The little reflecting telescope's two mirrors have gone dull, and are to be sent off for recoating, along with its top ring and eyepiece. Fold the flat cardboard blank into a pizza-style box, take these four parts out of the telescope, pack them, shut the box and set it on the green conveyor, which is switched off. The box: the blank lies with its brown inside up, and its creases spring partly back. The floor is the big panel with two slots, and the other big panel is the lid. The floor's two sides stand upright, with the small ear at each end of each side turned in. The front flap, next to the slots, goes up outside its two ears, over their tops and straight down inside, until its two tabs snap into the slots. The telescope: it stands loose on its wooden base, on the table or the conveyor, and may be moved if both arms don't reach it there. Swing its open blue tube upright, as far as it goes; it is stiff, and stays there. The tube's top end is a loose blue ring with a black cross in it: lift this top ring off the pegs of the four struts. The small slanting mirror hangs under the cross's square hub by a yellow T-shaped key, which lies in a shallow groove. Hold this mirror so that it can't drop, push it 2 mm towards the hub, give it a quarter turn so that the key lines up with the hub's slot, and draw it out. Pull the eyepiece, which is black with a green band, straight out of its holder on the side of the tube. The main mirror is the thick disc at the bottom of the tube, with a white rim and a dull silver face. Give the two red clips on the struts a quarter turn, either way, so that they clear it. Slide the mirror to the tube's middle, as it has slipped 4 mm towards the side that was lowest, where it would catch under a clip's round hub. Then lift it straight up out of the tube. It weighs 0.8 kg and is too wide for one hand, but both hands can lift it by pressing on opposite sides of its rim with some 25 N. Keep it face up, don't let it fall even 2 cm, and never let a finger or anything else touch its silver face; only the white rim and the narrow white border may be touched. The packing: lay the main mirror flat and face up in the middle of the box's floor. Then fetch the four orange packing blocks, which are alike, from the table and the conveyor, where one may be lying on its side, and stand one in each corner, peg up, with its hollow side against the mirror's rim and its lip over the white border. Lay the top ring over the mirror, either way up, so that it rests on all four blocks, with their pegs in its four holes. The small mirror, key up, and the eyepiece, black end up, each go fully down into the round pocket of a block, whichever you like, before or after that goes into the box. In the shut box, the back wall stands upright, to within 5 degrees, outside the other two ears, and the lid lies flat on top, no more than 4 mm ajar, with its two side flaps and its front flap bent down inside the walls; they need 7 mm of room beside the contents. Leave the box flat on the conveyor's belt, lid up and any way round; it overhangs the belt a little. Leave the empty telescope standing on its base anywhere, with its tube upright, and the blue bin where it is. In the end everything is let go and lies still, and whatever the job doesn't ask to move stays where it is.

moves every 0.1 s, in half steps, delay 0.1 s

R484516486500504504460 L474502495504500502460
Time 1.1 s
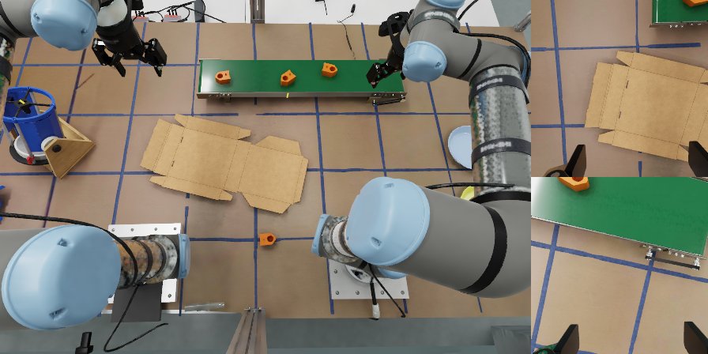C572 R592683384509599510596488525088 L420657368498600499600502502088

R467530471498508510460 L446504489506500506460
R437558446498516518460 L397506479514500510460
R412578428497520526490 L355508470518500514490
R394594413497526530460 L323512463523500519460
R383604403495528534475 L303514459525498521470
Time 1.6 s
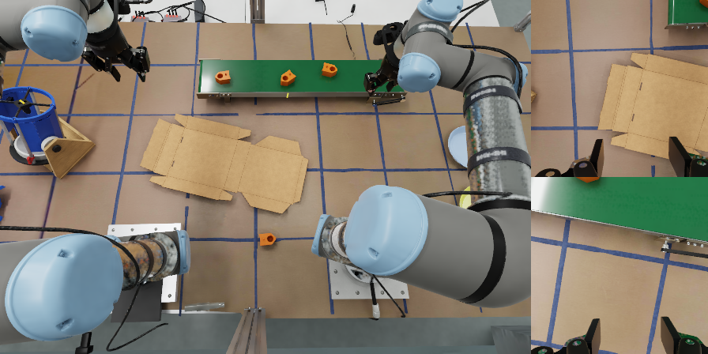C572 R583692376500600508599498517047 L404658365493600506600507502048

R379610399495530534482 L291514456527498523483
R375612395495530536483 L287514454527498523482
R375614395495530536500 L283514452527498523490
R373614392495530536500 L283514452527500523500
R373614392495530536500 L283514452525500523500
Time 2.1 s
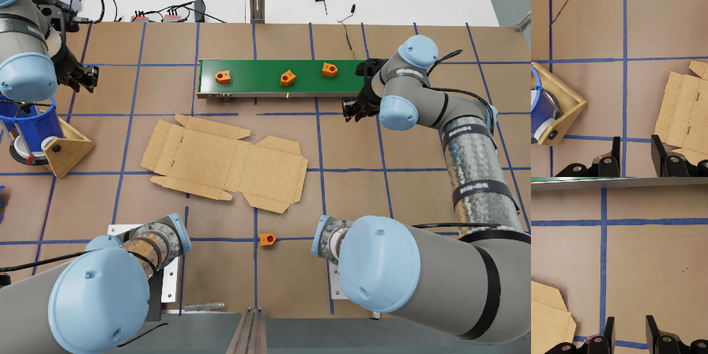C572 R566708362485599506599515502030 L376660359483597519598517505031

R373614392495530536500 L283514452525500523500
R373612394495530536500 L299512454525500523500
R375612395495530536500 L313510457523500521500
R389600407495528532500 L341510464519500519500
R402586417495524528500 L363510470518498514500
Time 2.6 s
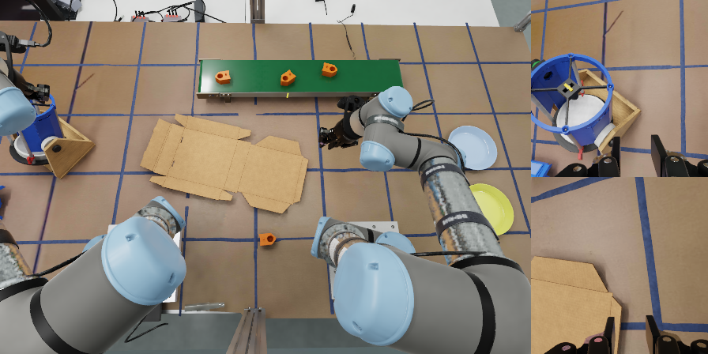C572 R546726345467594508593534485030 L343662352472591532596527508031

R432560440497518520500 L381514477514498512500
R455538461498510514500 L392518483514498510500
R475520479500506508500 L404532493510500508500
R486510490 L414544504510500508500
R494504496 L430558514506500506500
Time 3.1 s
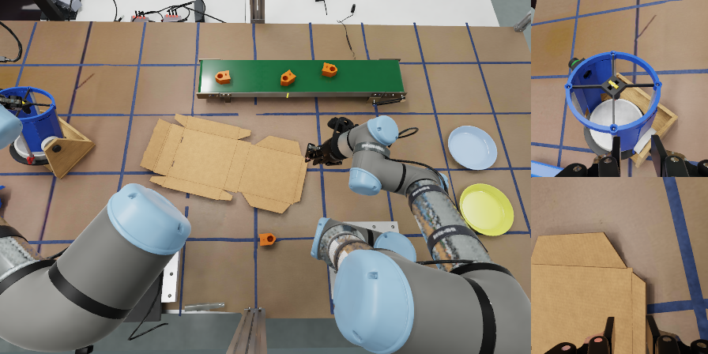C572 R539732339461591509589540479030 L328665350467587537594531510031

R496502498 L443570522
L461556521
L478540515
L488522510
L494512504
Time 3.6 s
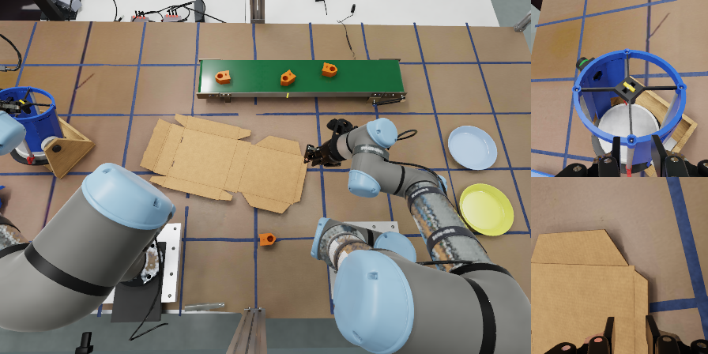C572 R538733339460591509589541479030 L322673353466586538594533511031

L498506502
hold
hold
hold
hold
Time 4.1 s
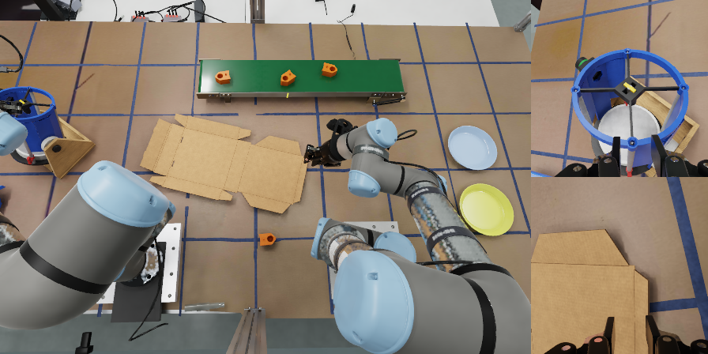C572 R538733339460591509589541479030 L321674353465586538594533511031

hold
R500516500 L494514508
R500532500 L488530518
R498552498 L479550527
R496568496 L473564533
R496572494 L471568533
R496574494 L473566531
R496556494 L475562529
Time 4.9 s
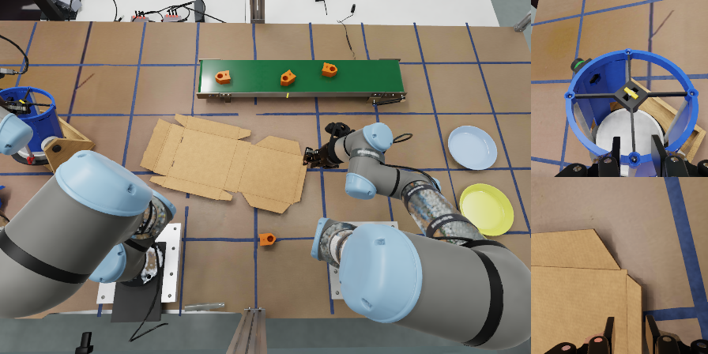C572 R538741339460591510589541479030 L318682357465586538594533511031

R496538496 L477558525
R490522498 L483542520
R482512500 L490528512
R476506501 L494516506
R472504503 L498508504
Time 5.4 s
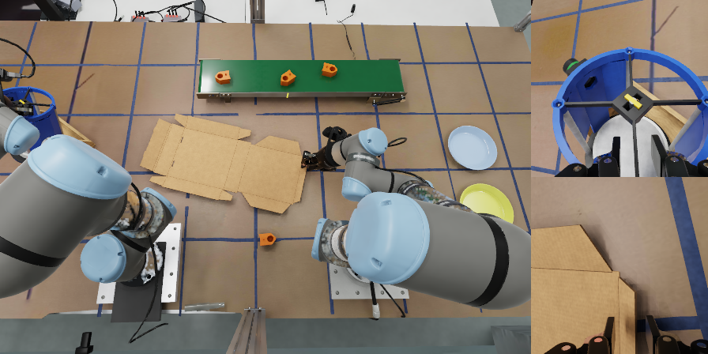C572 R537745339460591509589541479030 L315689361465586538594533511031

R472502505498500496500 L498504502
R472500507498500492500
R478500505498500492500
R486500504498500494500
R492500502
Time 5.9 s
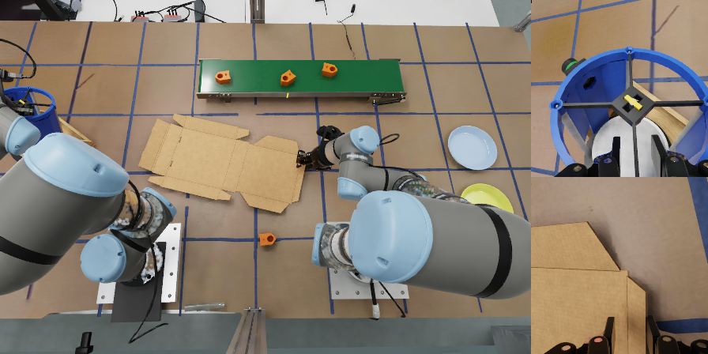C572 R533745340463592509590538479030 L315690361466586538594533511031

R496500500
hold
R508502496500502500470 L500498500498500500470
R516502494500502500470 L500498500498500500470
R516502494500500500470 L500498500498500500470
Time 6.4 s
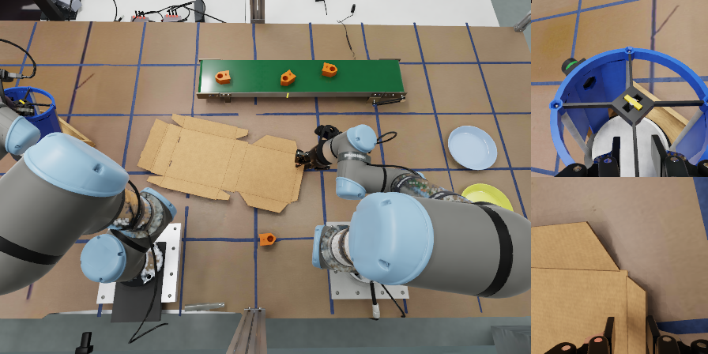C572 R533745340464593509590537479029 L315690361466586538594533511031

R514502494
R510502496500500500487 L500500500500500500482
R506502498500500500494
R510500504500498500494 L498500496504500498500
R514498510500496500494 L494498492508500494500
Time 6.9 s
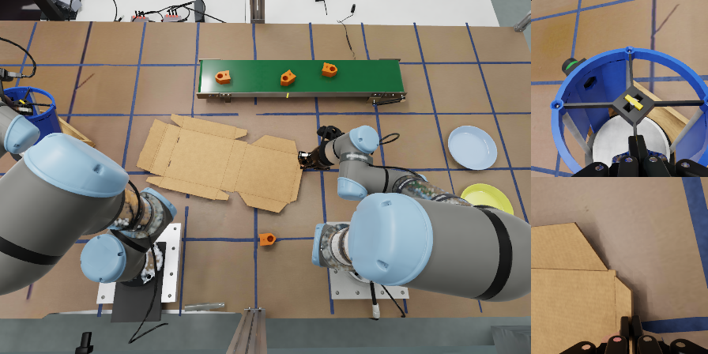C572 R535746339464593508590537479006 L315689361466586538594533510004

R519498519500492500494 L492498486514500490497
R525498529500490500494 L488496482516500488497
R527498533500488500494 L487496480520500487497
R523500527500490500494 L488498484516500490497
R523500529500490500494 L488498482516500490497
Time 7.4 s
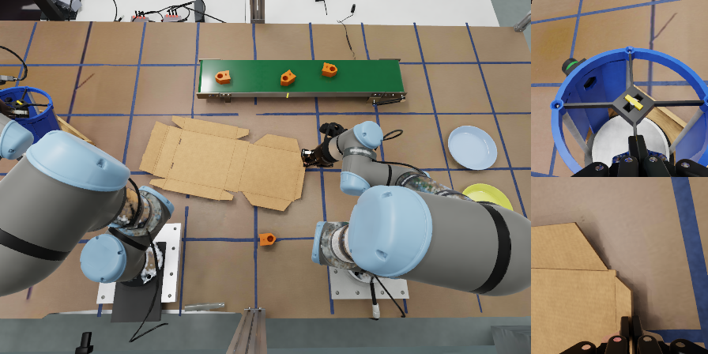C572 R538746342463593507591537483006 L313689359470585544595527513004

R525500531500490500494 L488498482516500488497
R527500535500488500494 L488498482516500488497
R529500537500486500494 L489498480518500486497
R525500531500488500494 L490498484516500488497
R525500533500488500494 L488500482516500488497
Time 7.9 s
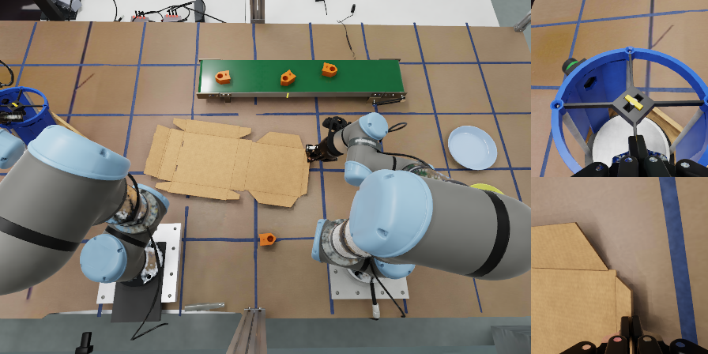C572 R542745347463593505592537489006 L312689356475582551597520515004

R525500533500488500494 L488500482516500488497
R525500535500486500494 L488502482516500488497
R527500537500486500494 L488502482518500488497
R523500533500488500495 L488502484516500490497
R521500531500488500495 L490502484514500490497
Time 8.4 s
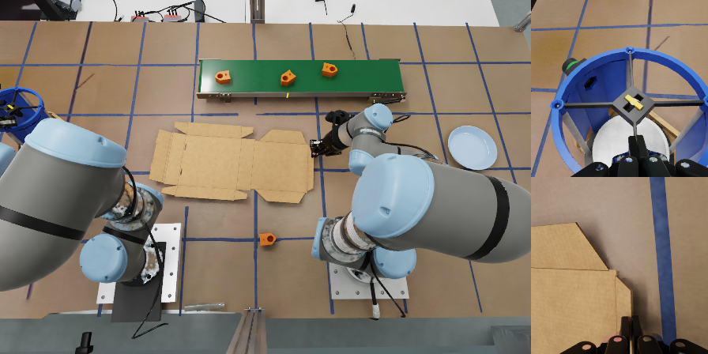C572 R546745352463593502593537495006 L310689354480579558598513516004

R519500531500490500495 L490502484514500490497
R519500529500490500495 L490502486512500492497
R517500526500490500495 L492502486512500492497
R517500524500490500495 L492502488512500492497
R515500522500492500495 L492502488510500492497
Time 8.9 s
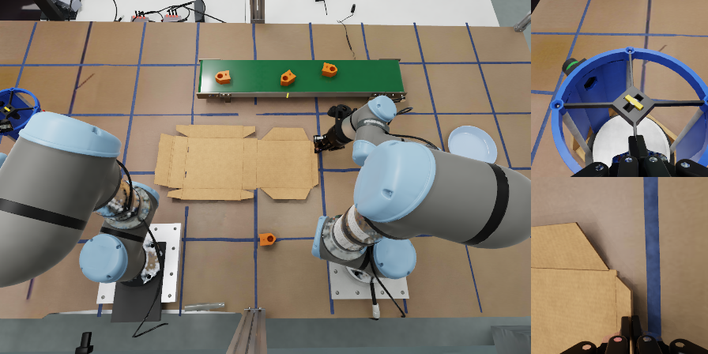C572 R549745356463593500593537501006 L308689352484575564598506517004

R511500520500492500495 L494502490508500494497
R512500518500494500495 L494502490508500494497
R510502516500494500495 L494502492506500496497
R510502516 L496502492506500496497
R508502514500494500495 L496502492506500496497
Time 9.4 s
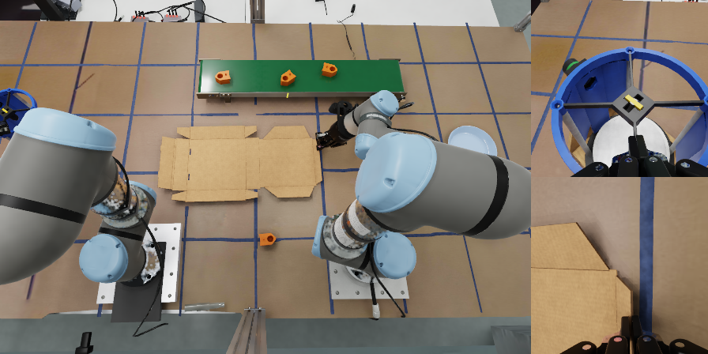C572 R550745358463593499593537504006 L308689351486573567599503517004

R508500514 L496504494506500496497
R506500512 L496504494506500496497
R506500512500496500495 L496504494506500496497
R506500510 L496504494
R506500510 L498502494
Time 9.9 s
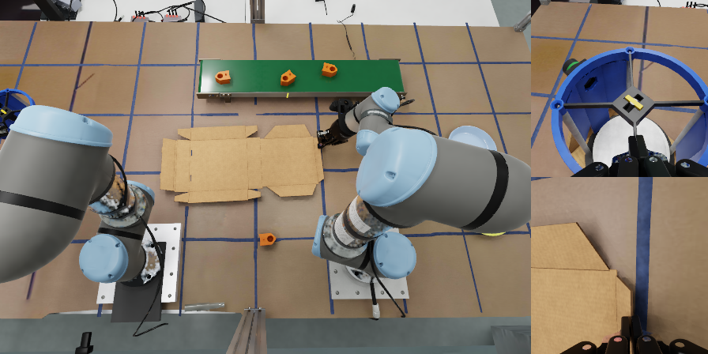C572 R551745360463593498593537506005 L307689350488571569599501517004

R506500510500496500495 L498502496
R504500510 L498502496504500498497
R504500508 L498502496
R504502508 L496502494504500496497
R504502508500496500495 L496502494
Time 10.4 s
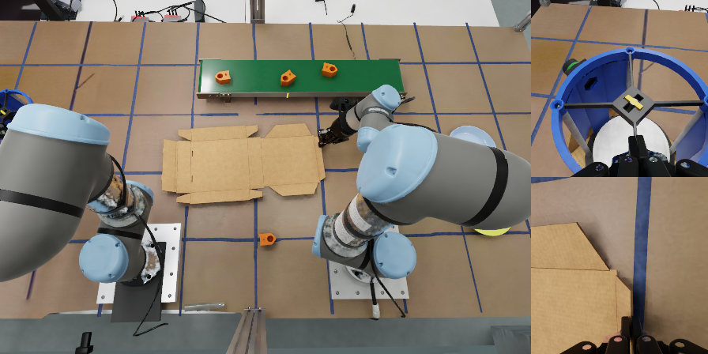C572 R552745361463593497593537507005 L307689349489570571599499517004

R504502508 L496504494504500496497
R504500508 L496504494
R504500510 L496504494504498496497
R504500508 L496504494
R504500506 L498504496
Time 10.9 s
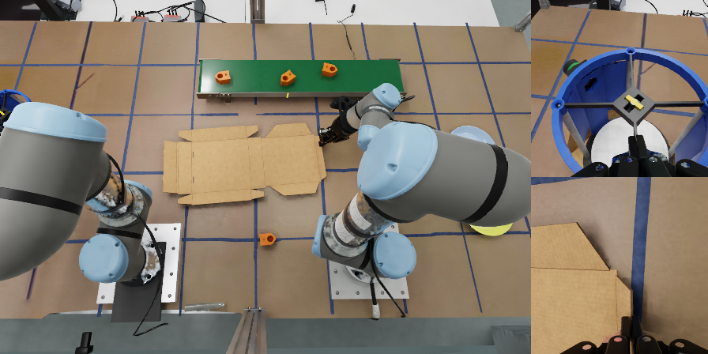C572 R553745362463593497592537509005 L306689349489568572599497517004

R502500504 L500504496
L500504498
L500504498
L500504498
L500504498
L500504498
L500504498
L500504498
L500504498
L500504498
L500504498
L500504498
R500500500500498500523 L500494498
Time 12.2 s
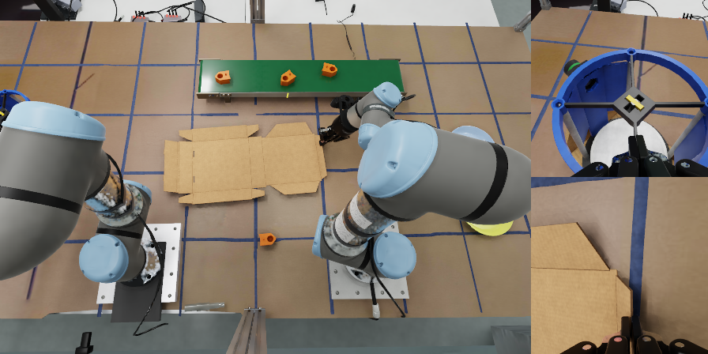C572 R553745363463593497592537509005 L306689349490568573598497517004

R500500500500498500523 L500486498
R508480500500498500523 L500468498
R516460500500498500523 L500450500
R526434505500498500509 L502432502
R534414509 L504420502
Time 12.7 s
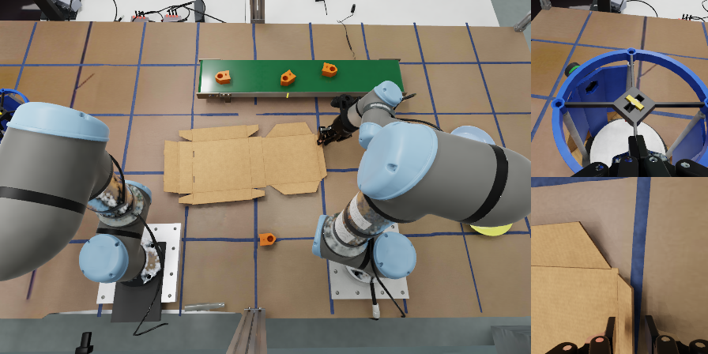C572 R554743363463593496592537510028 L306685348490568572598496518004

R535388525502490488500 L518424510
R533368539507482478500 L530432517500502502497
R528350557509470466500 L553452531
R522338569511462458500 L573470542500504502497
R520330577513458454500 L612488565
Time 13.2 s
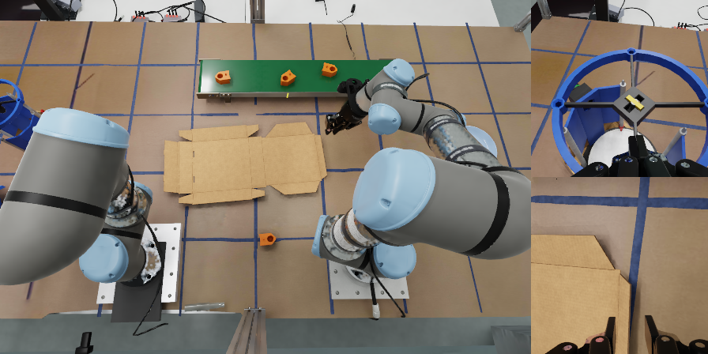C572 R559725368473596495594528519028 L310676351490568572598496517004

R518326581515454450500 L646500584500506500497
R514342572513458456500 L675508599500506500497
R512362564511464460500 L693512607500508500497
R507402546509474472500 L707516606500508502497
R505438528506484482500 L715520600500508502497
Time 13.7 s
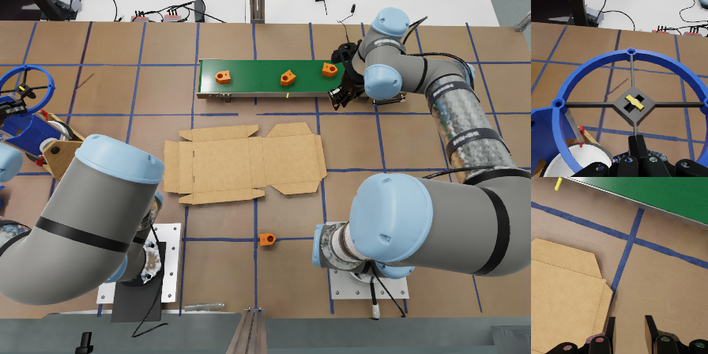C572 R561702379496600499592504540028 L334677365493568572599496514004

R502466516502492490500 L724524588500508502497
R502484508 L728530576500506502497
R500492504 L732534560500506502497
L735538548500506502497
L737542539500506502497
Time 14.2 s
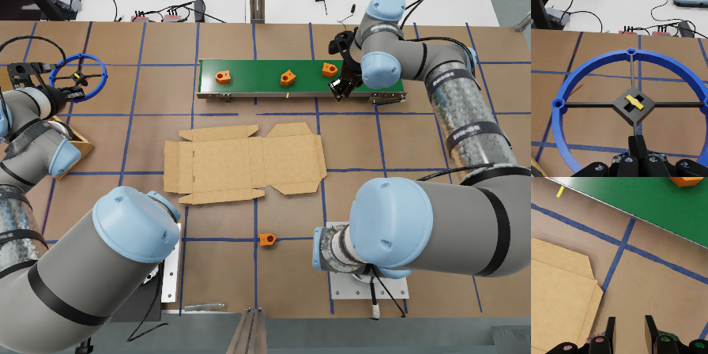C572 R562697381500600500590500543028 L368681377495569572599497510004

L737544535500506500497
L737546531502506500497
L737546531502506500497
L739546529502506500497
L739546529502506500497
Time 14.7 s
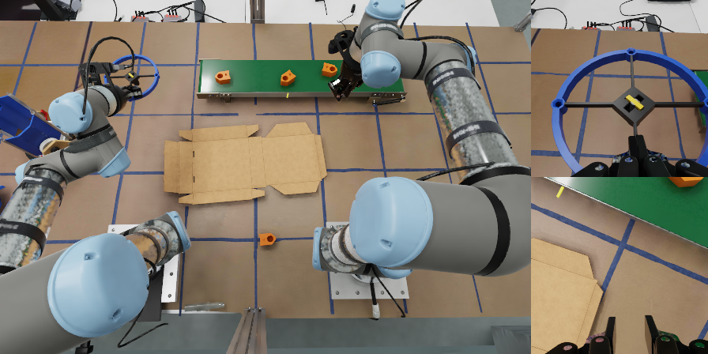C572 R562697382500600500590500543028 L403689382497569572600498506004

L739544531502506502497
L739544531502506502497
L739544531502506502497
L741546531502506500497
L741546531502506500497
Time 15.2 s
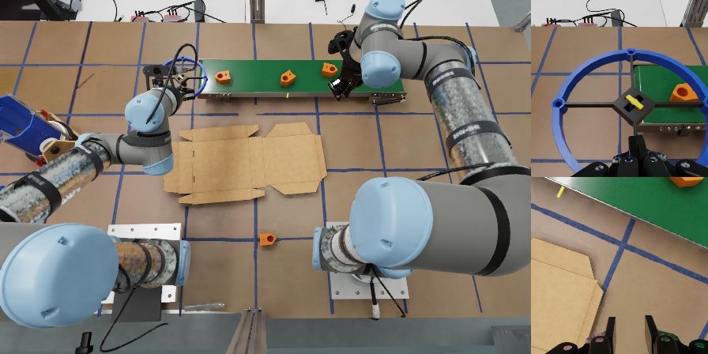C572 R561697381500600500590500543028 L439696387499569572600499503004

L741546529502506500497
L741546529
L741546529500506500497
L739548529500506500497
L739548529500506500497
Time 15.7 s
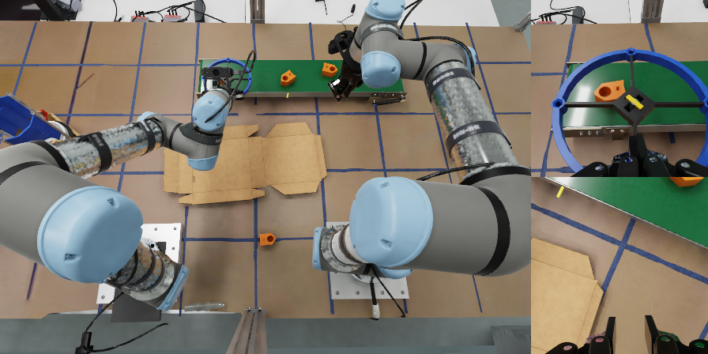C572 R561698381500600500590500543028 L478704393501570572600499500004

L709542524
L679536521
L626524513
L580514508
L546506503
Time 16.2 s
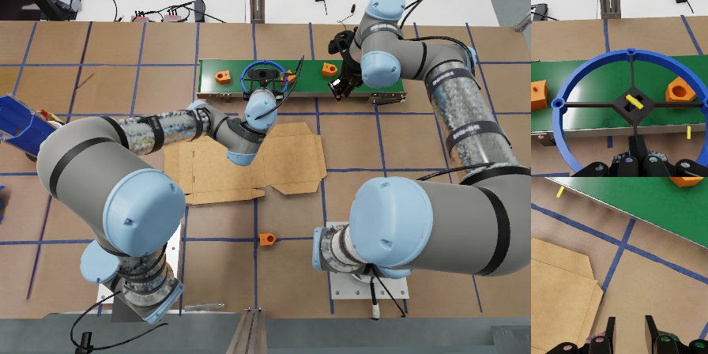C572 R562698381500600500590500543028 L501709395502570572600499498004

L524502501
L512500500
L506498500
hold
hold
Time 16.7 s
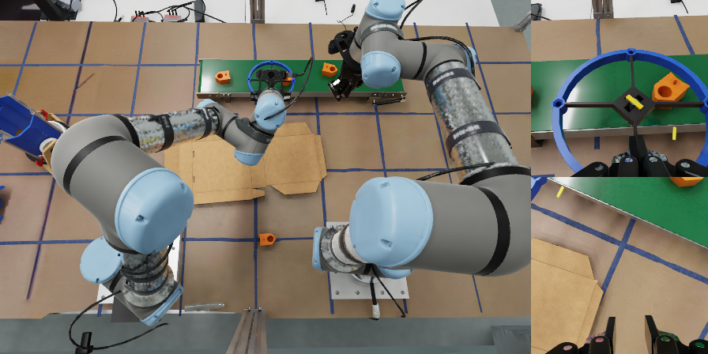C572 R562698381500600500590500543028 L504710396502569572600499498004

hold
hold
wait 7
L518504516
L533508535
L552514557
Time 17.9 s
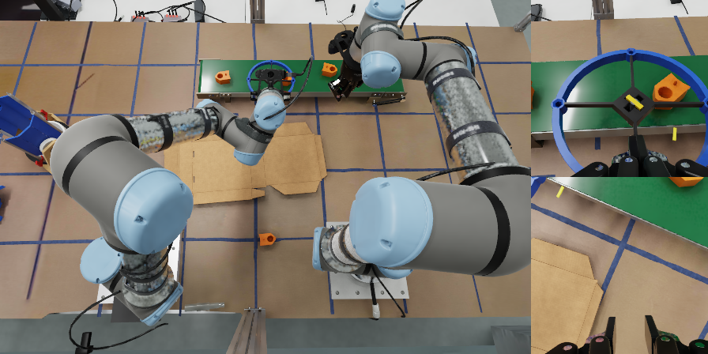C572 R562697381500600500590500543028 L504709397502569572600499498004

L566520574
L572520580
L572520580
R485504526500494500500 L554516560
R471508551500490500500 L537514539
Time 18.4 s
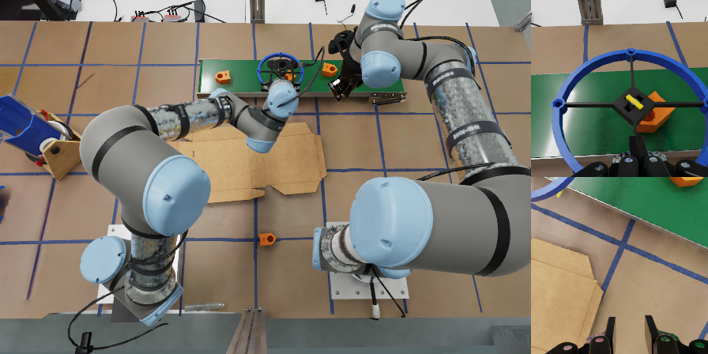C572 R562697382500600500590500543028 L514711408502569572600499498004

R445516595500480500500 L521520523
R424524630500474500500 L512528510
R410528658500468500500 L506536504
R399532673500464500500 L506540500
R401532665500466500500 L506538496
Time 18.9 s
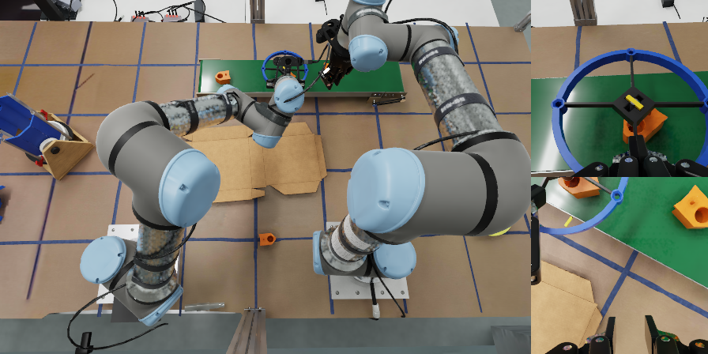C572 R552700399500600500584500554028 L516715411502569572600499498004

R404532651500468500500 L506538494
R401532625500474500500 L506538494
R397532603500478500500 L504538494
R384532567500484500500 L504530496
R375534537500488500500 L502522496
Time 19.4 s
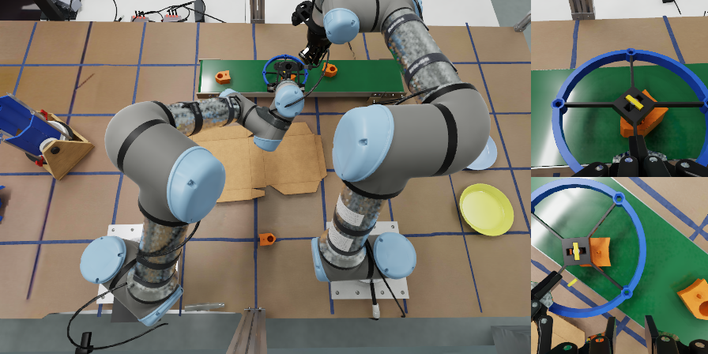C572 R537704419500600500576500565028 L517719410502569572600499498004

R374534511498492500500 L502514498
R376532493 L500510498
R406524489 L500508498
R436518490 L500506498
R464512493 L500506498
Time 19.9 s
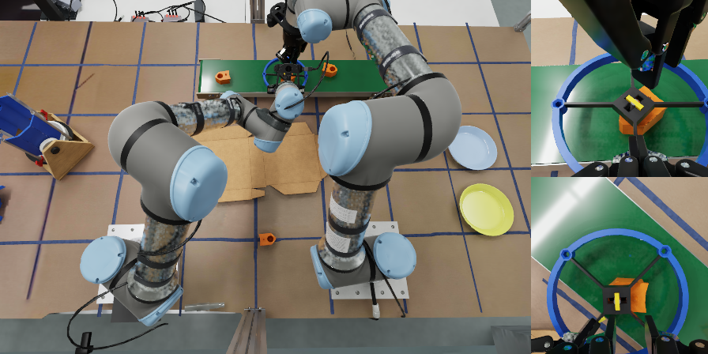C572 R520708420500600500573500568028 L517721410502569572600499498004

R482508498 L502504498
R490506498
R494504500
R496504500
hold
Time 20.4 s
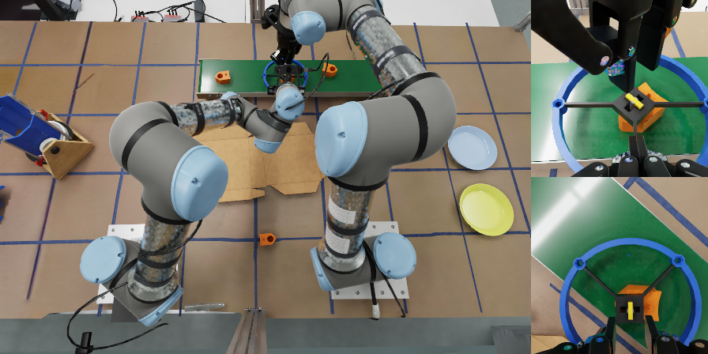C572 R518709419500600499573500568028 L517722410502569572600499498004

hold
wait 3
R506516500
R508534498502502500500
R510546496
R510556496
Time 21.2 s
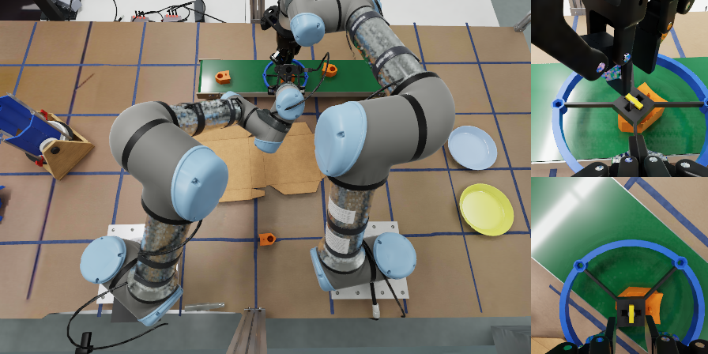C572 R518711420500600500573500568028 L518722410502569572600499498004

R508552496
R506550498
R506536498
R504524498
R504514498
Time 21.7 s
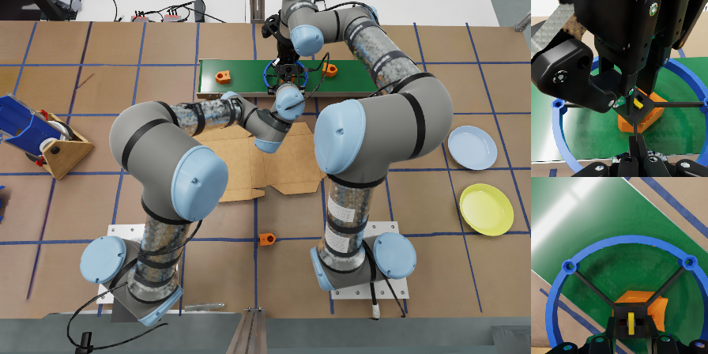C572 R518718419500600501574500568028 L518722410502569572600499498004

R504508498
R504504500
R504502500
hold
hold
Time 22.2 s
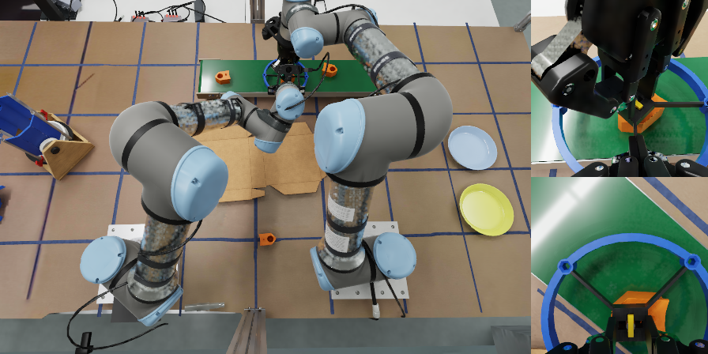C572 R519719419500600500574500567028 L518721410502569572600499498004

hold
R500500500498502500472
R498500500498502500472
R498500500500502500472
hold
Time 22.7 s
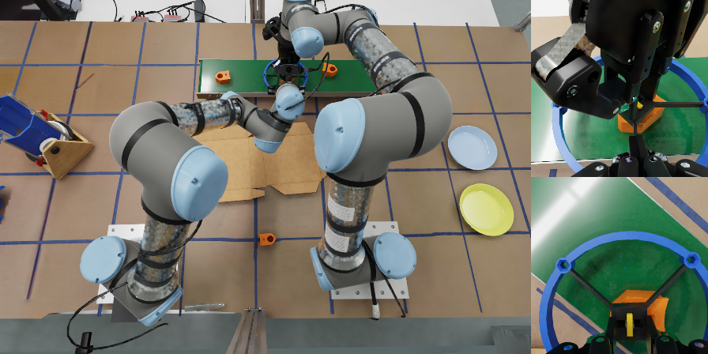C572 R519719419500600500574500567011 L518721410502569572600499498004

R498498500500500500489
R498498500500500500493
R498498500500500500493
R498498500500500500493
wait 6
R500500500500516500493
R500500500500534500493
R500500500500568500493
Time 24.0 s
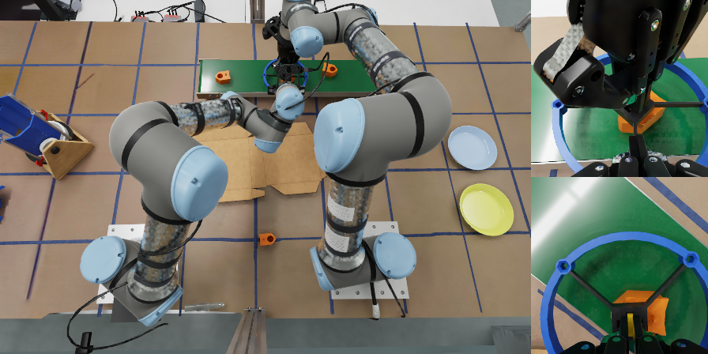C572 R519719419500600500577500564007 L517721410502569572600499498004

R502500500500598500493
R502500500502630500493
R502498500502652500493
R502498500502668500493
R502498500502676500493
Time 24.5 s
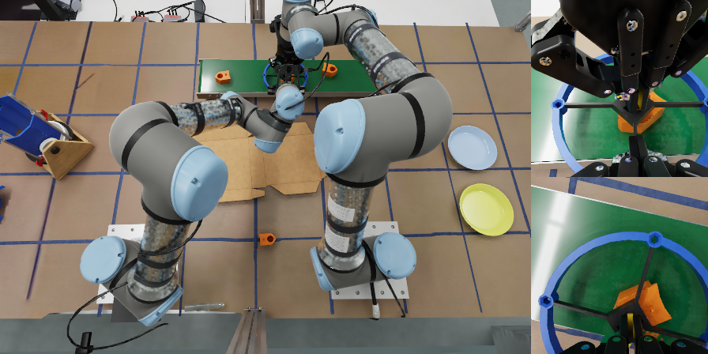C572 R519719419500600500600500500007 L518721410502569572600499498004

R502498500500664500493
R502498500500650500493
R502498500500618500493
R502498500500588500493
R502498500500556500493
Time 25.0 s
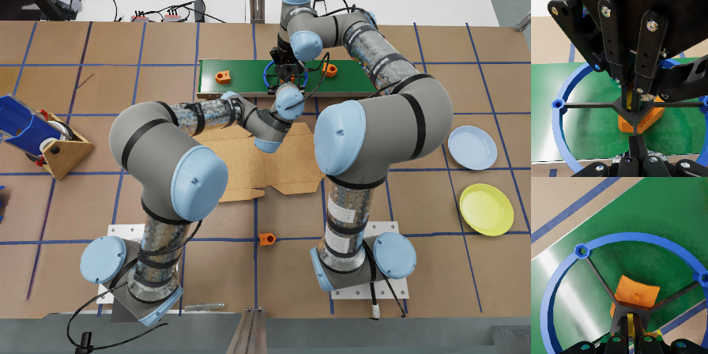C572 R519719419500600499578500438007 L518721410502569572600499498004

R502498500502532500493
R502498500502518500493
R502498500502508500493
R502498500500504500517
R502498500500502500517
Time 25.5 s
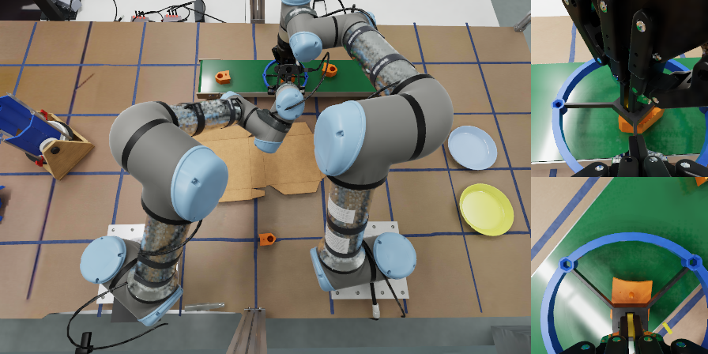C572 R519719419500600500569500427007 L517721410502569572600499498004

R502498500500500500517
R502498500500500500517
R502498500500500500505
hold
hold
